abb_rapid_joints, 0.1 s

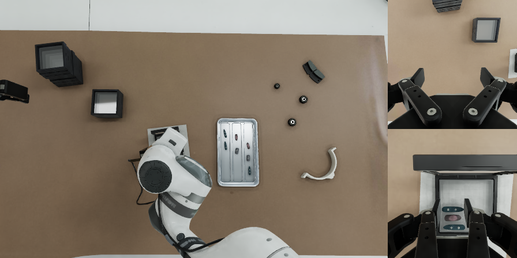R joints 50 29 -4 -105 -14 147 49, 497 90 28, 27 6 -96, 17 -98 -1, 35. L joints 1 0 -3 -97 -1 101 1, 581 421 315, 3 -1 -100, 0 -100 1, 88. Camera 427 7 886, 15 -3 -99, 0 -100 3
T_ROB_R: MoveAbsJ [49.6,28.7,-4.3,-105.0,-14.1,146.8,48.6], vmax, fine, tool0;
T_ROB_R: g_MoveTo 34.9;
T_ROB_L: MoveAbsJ [0.9,0.1,-3.4,-96.9,-0.7,100.6,0.9], vmax, fine, tool0;
T_ROB_L: g_MoveTo 87.6;

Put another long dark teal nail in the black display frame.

T_ROB_R: MoveAbsJ [49.7,27.9,-4.3,-105.1,-14.2,145.6,48.5], vmax, fine, tool0;
T_ROB_R: g_MoveTo 43.2;
